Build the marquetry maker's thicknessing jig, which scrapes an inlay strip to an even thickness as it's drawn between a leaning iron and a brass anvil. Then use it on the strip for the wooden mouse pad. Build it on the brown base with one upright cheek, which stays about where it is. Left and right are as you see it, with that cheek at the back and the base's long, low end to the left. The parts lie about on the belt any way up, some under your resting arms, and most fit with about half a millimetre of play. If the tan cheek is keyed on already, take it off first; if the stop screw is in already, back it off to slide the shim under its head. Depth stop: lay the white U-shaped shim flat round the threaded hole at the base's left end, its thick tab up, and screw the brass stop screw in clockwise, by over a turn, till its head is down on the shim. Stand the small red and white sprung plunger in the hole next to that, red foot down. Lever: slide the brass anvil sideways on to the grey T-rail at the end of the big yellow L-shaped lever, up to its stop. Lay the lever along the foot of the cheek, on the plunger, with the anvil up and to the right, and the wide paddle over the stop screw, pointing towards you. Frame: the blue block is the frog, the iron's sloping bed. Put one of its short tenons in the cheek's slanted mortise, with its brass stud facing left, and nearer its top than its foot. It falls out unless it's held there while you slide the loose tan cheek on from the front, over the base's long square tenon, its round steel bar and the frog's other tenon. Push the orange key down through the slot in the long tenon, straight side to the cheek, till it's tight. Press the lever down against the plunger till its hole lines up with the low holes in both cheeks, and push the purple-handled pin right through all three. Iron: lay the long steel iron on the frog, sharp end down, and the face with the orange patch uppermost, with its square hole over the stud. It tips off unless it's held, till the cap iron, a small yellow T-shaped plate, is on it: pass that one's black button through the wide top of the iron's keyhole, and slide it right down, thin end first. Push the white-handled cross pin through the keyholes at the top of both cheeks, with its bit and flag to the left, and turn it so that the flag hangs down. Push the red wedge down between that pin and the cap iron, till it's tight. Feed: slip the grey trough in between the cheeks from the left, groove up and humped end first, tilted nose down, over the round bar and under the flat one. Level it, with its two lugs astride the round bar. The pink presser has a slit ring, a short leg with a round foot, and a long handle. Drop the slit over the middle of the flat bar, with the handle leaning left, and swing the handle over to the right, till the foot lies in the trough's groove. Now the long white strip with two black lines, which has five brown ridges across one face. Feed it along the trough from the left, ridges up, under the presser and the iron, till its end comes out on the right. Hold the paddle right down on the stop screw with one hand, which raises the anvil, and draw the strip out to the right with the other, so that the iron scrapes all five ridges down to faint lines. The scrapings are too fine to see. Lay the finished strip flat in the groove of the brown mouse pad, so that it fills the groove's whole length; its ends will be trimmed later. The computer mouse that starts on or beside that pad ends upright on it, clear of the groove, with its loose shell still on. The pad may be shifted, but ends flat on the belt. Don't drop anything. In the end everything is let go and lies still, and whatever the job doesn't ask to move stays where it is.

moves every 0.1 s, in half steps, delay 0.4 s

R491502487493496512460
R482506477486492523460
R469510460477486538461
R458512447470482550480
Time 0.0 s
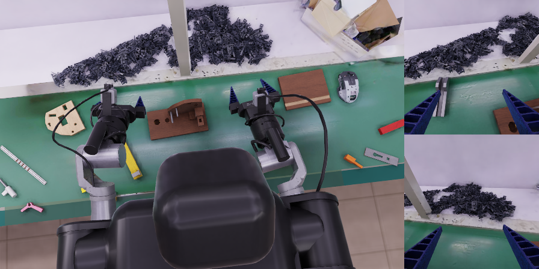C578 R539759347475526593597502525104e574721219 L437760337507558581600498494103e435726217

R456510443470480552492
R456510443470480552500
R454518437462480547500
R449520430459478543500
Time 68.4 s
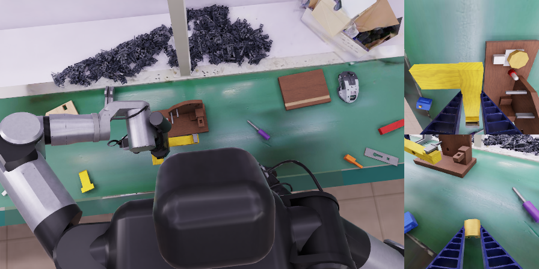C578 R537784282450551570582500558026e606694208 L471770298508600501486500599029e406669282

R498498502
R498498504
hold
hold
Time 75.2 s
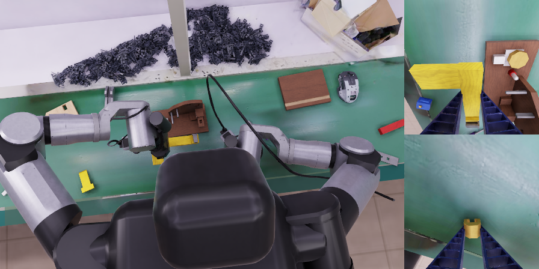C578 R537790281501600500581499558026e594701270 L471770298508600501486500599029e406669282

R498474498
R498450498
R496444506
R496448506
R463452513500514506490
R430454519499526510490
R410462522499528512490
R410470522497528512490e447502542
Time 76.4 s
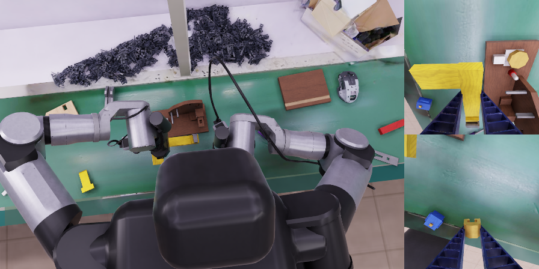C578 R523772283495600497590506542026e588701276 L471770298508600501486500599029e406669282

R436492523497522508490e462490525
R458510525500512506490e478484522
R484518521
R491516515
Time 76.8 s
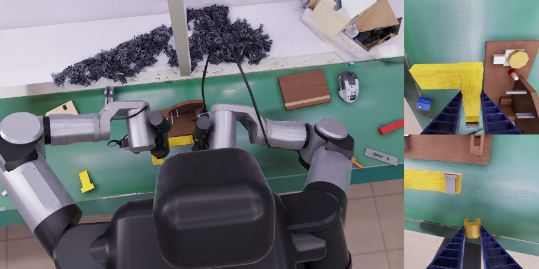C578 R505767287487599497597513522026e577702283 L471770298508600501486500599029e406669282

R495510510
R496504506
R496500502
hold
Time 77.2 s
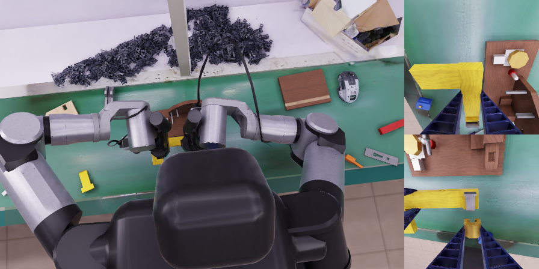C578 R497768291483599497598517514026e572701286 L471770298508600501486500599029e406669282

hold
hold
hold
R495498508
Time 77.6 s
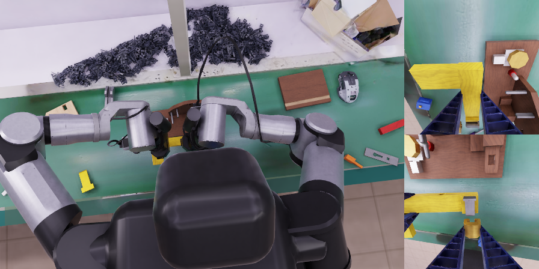C578 R497769292483599497598517513026e571701286 L471770298508600501486500599029e406669282

R495498512
R495498512498502500490
R495498508
R498500504
R500500502
R500500502e503488508
R500500504e503488510
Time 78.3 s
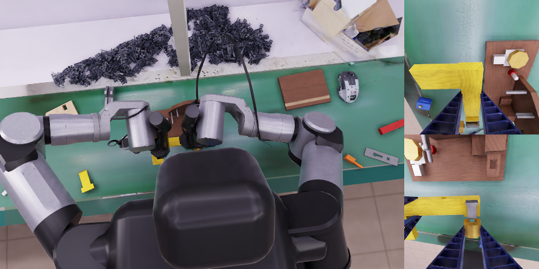C578 R496769294483599497598517513026e570701287 L471770298508600501486500599030e406669282

R506502506
R504500504
R502500506
R501500512
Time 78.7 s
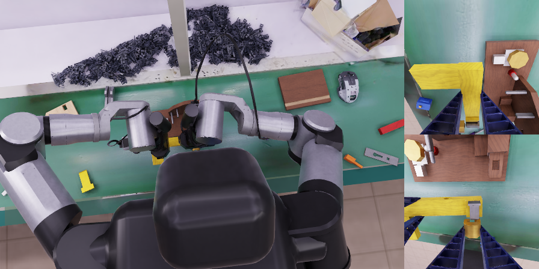C578 R495769294483598497598517513026e570700287 L471770298508600501486500599030e406669282

R501500516
R499498516
R497498514
R497498516
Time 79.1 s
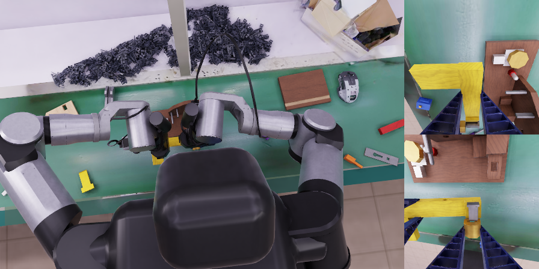C578 R496769295483599497598517513026e570699288 L471770298508600501486500599030e406669282

R497498514
R497500514
R495500516
R497498514
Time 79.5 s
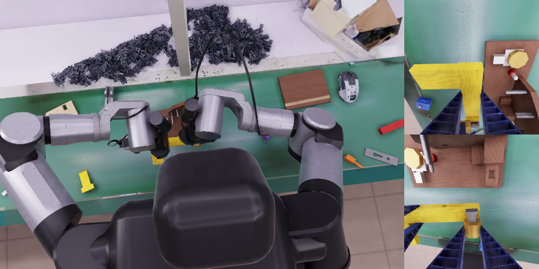C578 R496769298484599497598517513026e569698289 L471770298508600501486500599030e406669282

R497498512
R497498508
R498498504
R500498504
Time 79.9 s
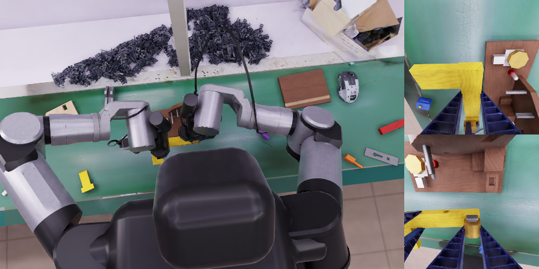C578 R495769300484599497598517513026e568698289 L471770298508600501486500599030e406669282

R500498504
R498498504
R500498504
R500498504
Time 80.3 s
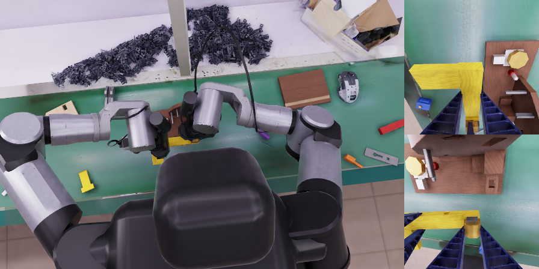C578 R495769301484599496598517513026e568698290 L471770299508600501486500599030e406669282

R498498504
R500498504
R500498504
R500498504
R500498504
R500498504
R500498504
hold
R498500502500500500514
R498500502500500500511
R500500502500500500509
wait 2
R500502496
R500502496
hold
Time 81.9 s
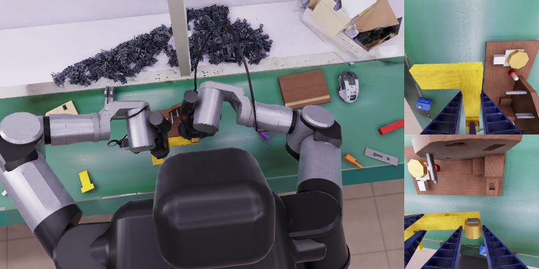C578 R495769302483599497598517513036e568697290 L471770298508600501486500599030e406669282

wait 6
R504482500
R508462501
R510446507 L499518514
R510440507 L498538530500498498490
R517462511512492505500 L491538543
R525488516521484510500 L487530547
R545502517531474512500e584484476 L491516541
R557502522541466517500e609478460 L492508529
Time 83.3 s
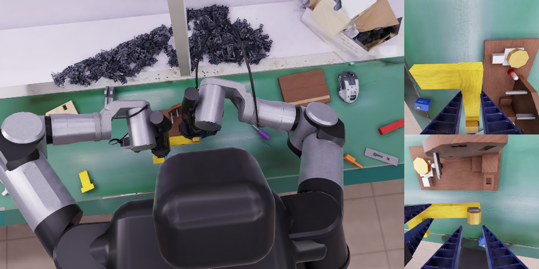C578 R497761301484599496598516513036e570695291 L472772300509600501487500599030e407670282

R569500523543464517500 L497504520
R571500521541464517500 L497502512
R575502523541464515500 L498500506
R575502523543466515500 L498500504
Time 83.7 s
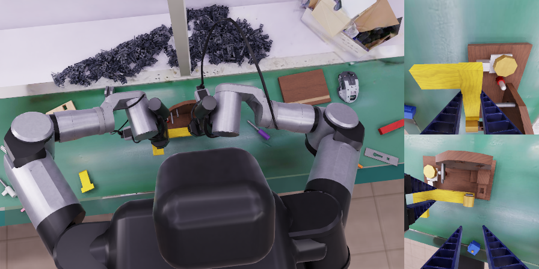C578 R503758306475596512593520531036e582691288 L470777308509600501486500599030e410673283

R573502523543466517500 L498500504
R571502519541466517500
R559506516531474510500
R545508509522482506500
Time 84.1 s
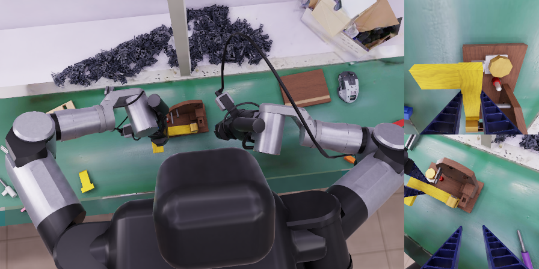C578 R517757313457584533578516561036e606683273 L470778310509600501486500599030e410673283

R527504508516488505500
R522506504510492503500
R512502501504496502500
R510502501502498500500
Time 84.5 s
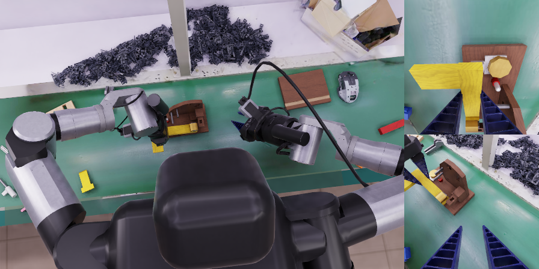C578 R529757317440568542560504580036e618671259 L470778310509600501486500599030e410673283

R506500502
R504500502
hold
hold
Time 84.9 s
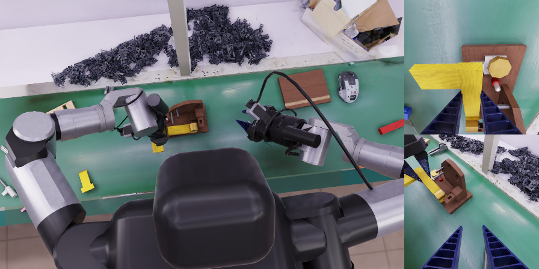C578 R532757318436563543556501583036e619669258 L470778310509600501485500599030e410673283

hold
L500500506
L499500512
L499498512
L499500512
L499500512
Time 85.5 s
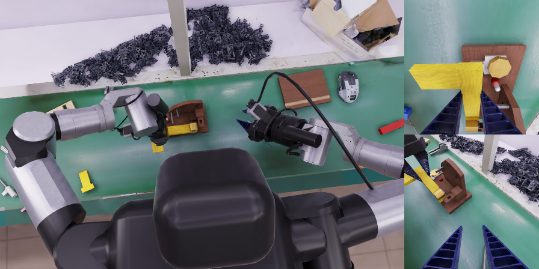C578 R532758318436563543556500583036e619669258 L469778310509600501485500599030e410673283

L497500512
L497500512
L499500514
L499500512
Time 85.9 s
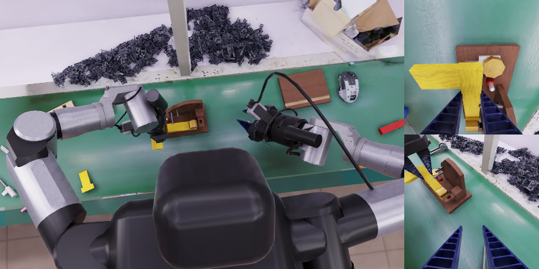C578 R533758318436563543556500583036e619669258 L469778313509600501485500599030e411673283

L497500512
L497500514
L499500512
L499500512
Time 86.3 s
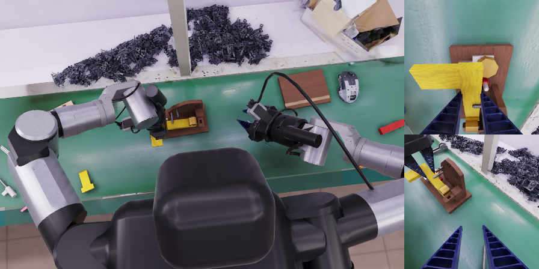C578 R533758318436563543556500583036e619669258 L469778315509600501485500599030e412674284

L499500512
L499500514
L499500512
L497500512
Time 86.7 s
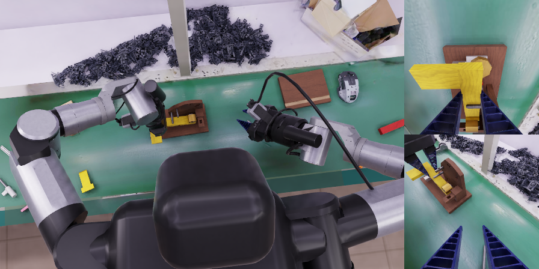C578 R533758318436563543556500583036e619669258 L468778318509600501485500599030e413674284

L497500510
L500500506
hold
hold
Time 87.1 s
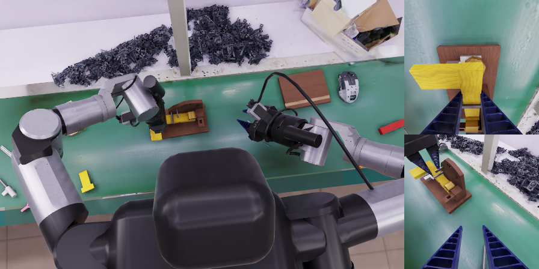C578 R533758318436563543556500583036e619669258 L468778320509600501485500599030e414674285

hold
hold
L502502500
hold
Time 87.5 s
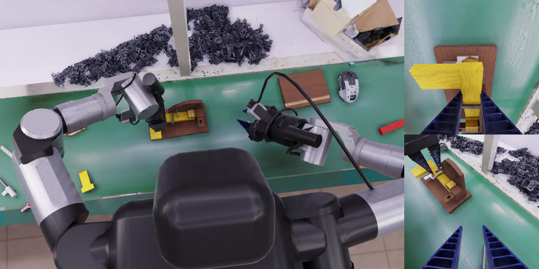C578 R533758318436563543556500583036e619669258 L468778322509600501485500599030e414674285

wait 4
L500502500500500500514
L500502500500500500509
L500500500500500500507
L498500498
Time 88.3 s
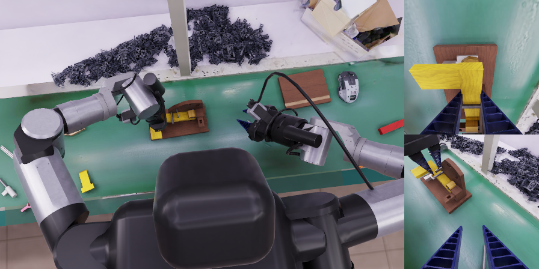C578 R533758318436563543556500583036e619669258 L468778322509600501485500599030e414674285

hold
hold
L498482498
L496464498
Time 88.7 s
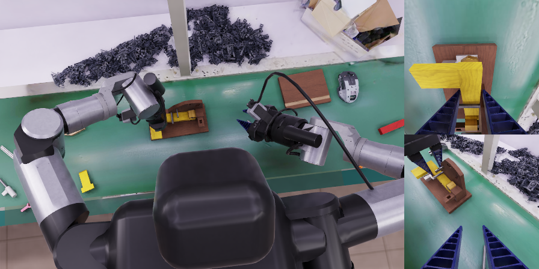C578 R533758318436563543556500583036e619669258 L468778322509600501485500599039e414674285

L498452494500504500500
L501450488500506500500
L521458453502532502513
L538466419502556502513
L547480399502566502507
L547488403502568502500e510508505
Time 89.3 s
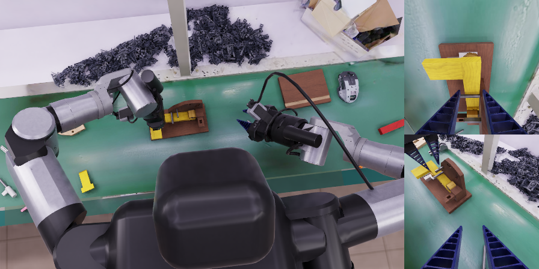C578 R533758318436563543556500583036e619669258 L467770321509600501487500599039e412670285

L553494402500568502500e523518510
L557498404502566502500
L555504408502568502500
L554508412502568502500
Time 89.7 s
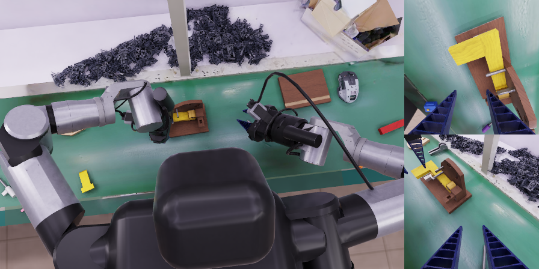C578 R533758318436563543556500583036e619669258 L475764306507600501526497597051e412666285

L552516422502566504500
L551520428502568504500e573534513
L548524439504568504500e572536507
L548528443502564502500
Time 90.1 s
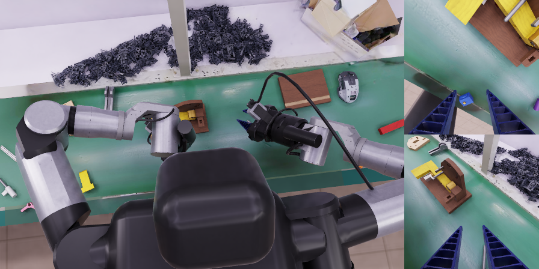C578 R533758318436563543556500583036e619669258 L487764287506600499569497572051e421669289

L541532459502564504500
L538534471502566504500
L529530482502550502500
L519524489502534502500e531524490
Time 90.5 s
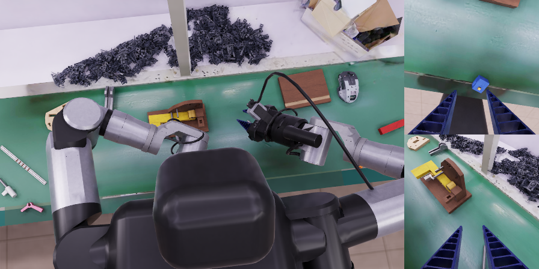C578 R533758318436563543556500583036e619669258 L499768273503600499596497529051e436675291

L510516495502524502500e517524491
L509510491500514502500
L504506496500508500500
L500506498
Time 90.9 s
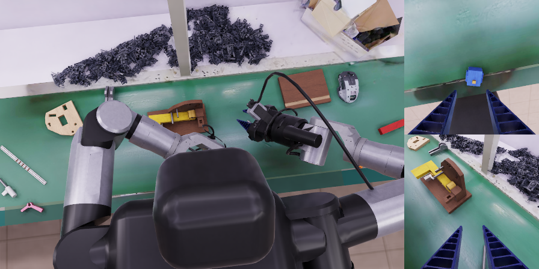C578 R533758318436563543556500583036e619669258 L507775267501600499599499486051e449678291

L498504500
hold
hold
hold
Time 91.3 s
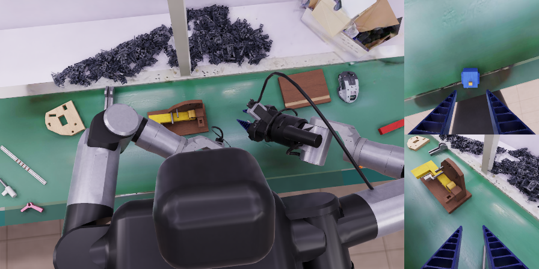C578 R533758318436563543556500583036e619669258 L509776266501600500597499476051e452681290

L498522500
L498538498498500500500
L496534496
L496528498498500502500e491534487
L498526498496500500500e489536485
L500522496
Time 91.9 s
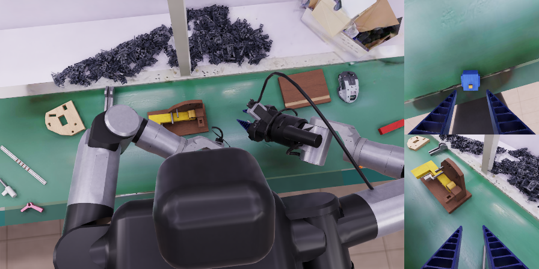C578 R533758318436563543556500583036e619669258 L509779266501600500597499476051e452682289

L500518502
L498516500
L500514498e495524488
L500508498e491524487
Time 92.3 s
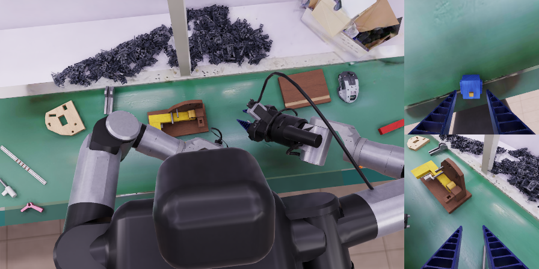C578 R533758318436563543556500583036e619669258 L508785265501600497597498476051e451688287

L500508496
L500512500
L498510500
L500504498498502500460
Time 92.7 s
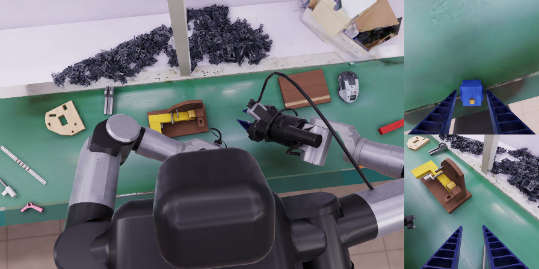C578 R533758318436563543556500583036e619669258 L508788265501600498597498476051e450691285

L500500500498502500460
L500500500500500500462
L500500500500498500463
L500500500500500500463
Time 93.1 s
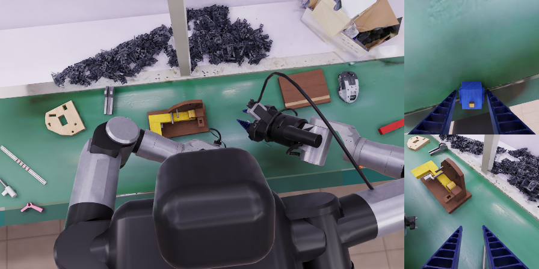C578 R533758318436563543556500583036e619669258 L508790265501600497597498476044e449693284

hold
hold
hold
hold
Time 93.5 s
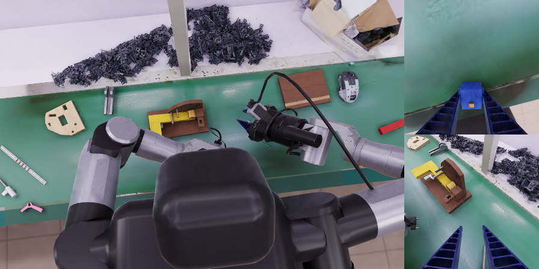C578 R533758318436563543556500583036e619668258 L508790265501600497597498476037e449693285

R490486493488506501500 L500474500
R481472489476510504500 L500450500
R461448481461514509500 L500440504500498500490
R452434476447520508500 L496442502500496498490
R444422476447518508500 L463434509501482492490e425480509
R442418476451518511500 L433426513499468488490e376478499
R442418476451520511500 L419428512497460484490
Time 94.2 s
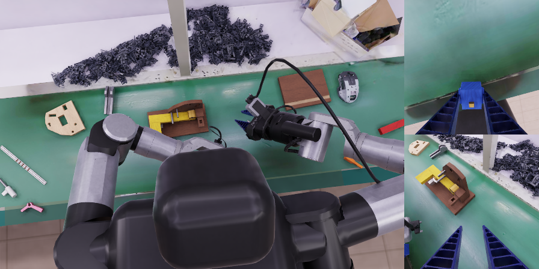C578 R530754316437567538561513578036e618664261 L508783265501600496597498476037e447690286

R440418474449520510500 L419430512497460482490
R442420476449520510500 L419430514497458482490
R445422478447520510500 L420428518495454482490
R459442485457516507500 L426424527491448479490
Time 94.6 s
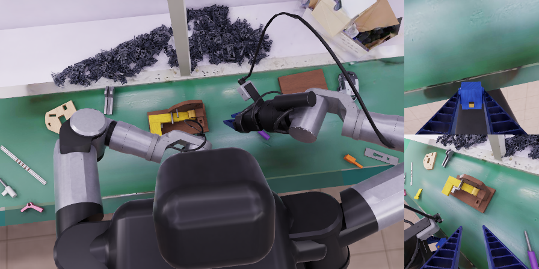C578 R519738310436575519570546555036e614654270 L498770268507600497600492494037e431684286

R470458494471512506500 L431422537488442475490e379430393
R480474495480508505500 L447426546486440475490e407436395
R486484495486504503500 L456430549484438475490
R492490497492502501500 L478440557482438475490
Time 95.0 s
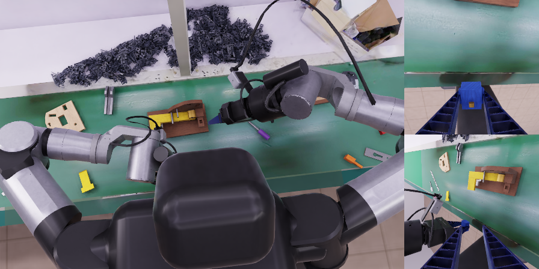C578 R508722305432574500572566522036e610653276 L480755273522598498594480528037e401673275

R494494500 L496452560478438474490
R496498498 L520464560474440472490
L534472559472442474490
L560486554466446473490
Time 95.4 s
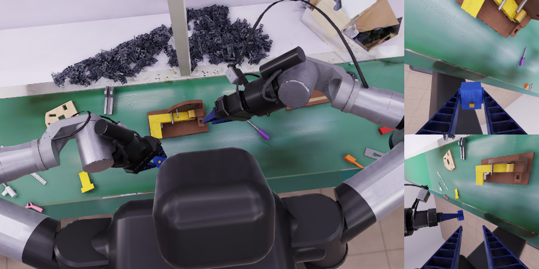C578 R504717303430571494571570508036e608653279 L470739282541591500567470568037e383660257

L582498554464448471490
L571504539472460476490
L554506528481472485490e519546521
L535506519487482491490e513536513
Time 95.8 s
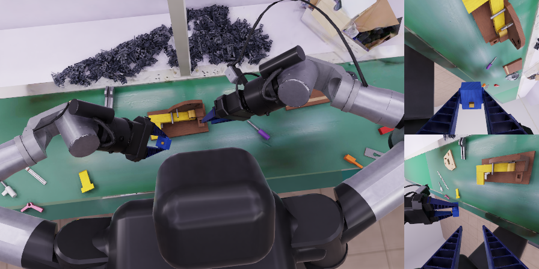C578 R504717303430571493571570508036e608653279 L476732293558582504524479595037e382659254

L525502512491488491490
R480518499 L513502509494492496490
R462538497 L508502503
R474526494
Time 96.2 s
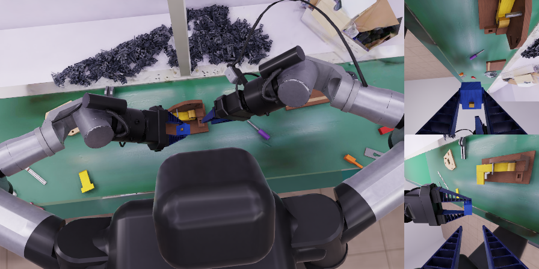C578 R504717303430571493571570508036e608654279 L489733301568573506495496600037e386668260

R494508500
hold
hold
hold
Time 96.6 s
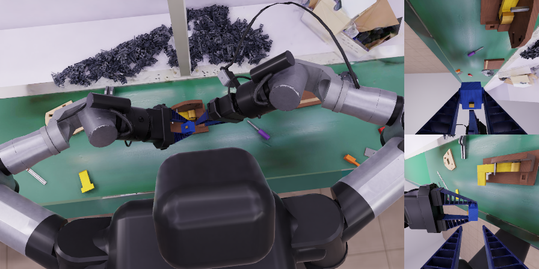C578 R499721303430571493571570508036e606656282 L492733302570571507491500600037e387671261

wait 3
R490512499498502500500
R480522499
R476524496
R480520499
R484516499
R492510499
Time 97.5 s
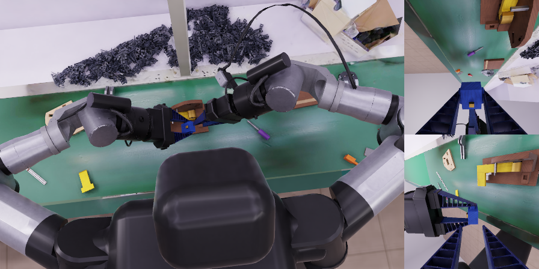C578 R497723303430571493571570507036e604658283 L492733303570571507491500600037e387671261

R492508499
R492510499
R490510499
R490510499
